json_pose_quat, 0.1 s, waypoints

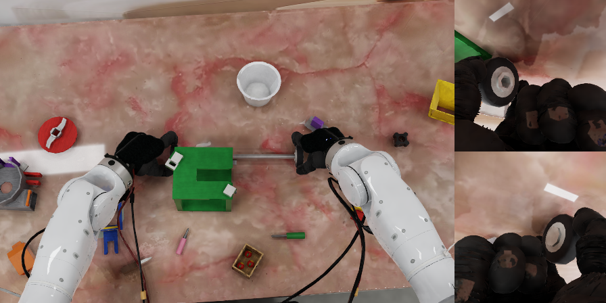R 483 -233 21, -12 50 -86, -97 11 20, 49, tips 0 -116 203, 0 -180 202, 8 -122 129, 21 -120 123, 32 -118 111. L 516 73 17, -8 -71 -70, 100 -10 -1, 50, tips -18 113 192, -16 177 195, -1 122 125, 9 123 120, 18 125 100. Camera 79 -20 1214, 34 -3 -94, -9 -100 0
{"right": {"position": [0.483, -0.233, 0.021], "rotation": [0.123, -0.624, 0.733, 0.240], "gripper": 0.049, "thumb": [0.000, -0.116, 0.203], "index": [0.000, -0.180, 0.202], "middle": [0.008, -0.122, 0.129], "ring": [0.021, -0.120, 0.123], "little": [0.032, -0.118, 0.111]}, "left": {"position": [0.516, 0.073, 0.017], "rotation": [0.257, 0.682, 0.620, -0.290], "gripper": 0.050, "thumb": [-0.018, 0.113, 0.192], "index": [-0.016, 0.177, 0.195], "middle": [-0.001, 0.122, 0.125], "ring": [0.009, 0.123, 0.120], "little": [0.018, 0.125, 0.100]}}

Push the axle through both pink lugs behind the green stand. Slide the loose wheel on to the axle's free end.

{"right": {"position": [0.484, -0.219, 0.021], "rotation": [0.123, -0.625, 0.733, 0.240], "gripper": 0.037, "index": [0.000, -0.181, 0.202]}, "left": {"position": [0.516, 0.074, 0.018], "rotation": [0.257, 0.683, 0.620, -0.289], "gripper": 0.037, "thumb": [-0.019, 0.113, 0.192], "index": [-0.017, 0.178, 0.195]}}
